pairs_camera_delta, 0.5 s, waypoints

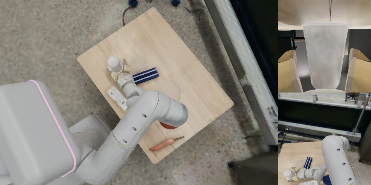R -140 -162 1388, -52 -79 33, -85 52 -9, 93. Camera 1394, 0 -18 -98

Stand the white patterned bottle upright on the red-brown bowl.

position x=+40 y=+53 z=-62 rotation rx=+0.0 ry=+0.1 rz=+0.1 grip=+1
